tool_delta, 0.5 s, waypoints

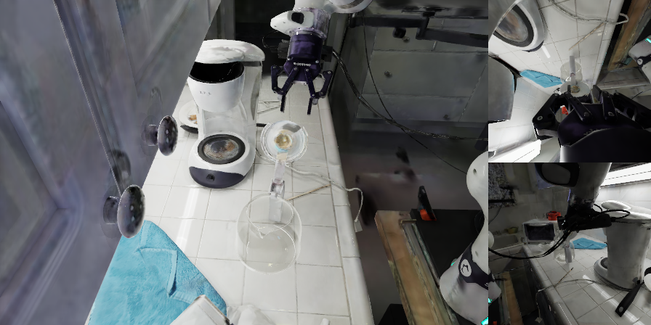R 116 432 679, -16 75 -65, 96 -2 -27, 58. Camera 681, 0 66 75, 100 0 0

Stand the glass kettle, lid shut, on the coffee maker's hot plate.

R513491522501499498499
